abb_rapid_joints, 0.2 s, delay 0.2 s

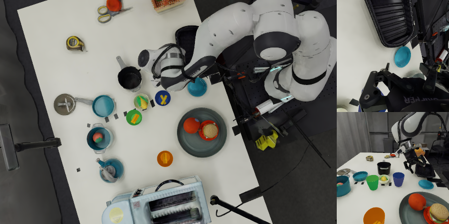R joints -46 35 25 -113 -11 113 -74, 419 -164 82, -48 25 -84, -73 42 54, 89. Camera 586 53 1369, -3 -8 -100, -95 32 0
MoveAbsJ [-46.3,34.5,24.7,-113.5,-10.9,112.6,-74.2], vmax, fine, tool0;
g_MoveTo 89.0;

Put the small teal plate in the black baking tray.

MoveAbsJ [-46.3,35.1,24.8,-112.9,-9.8,112.5,-75.4], vmax, fine, tool0;
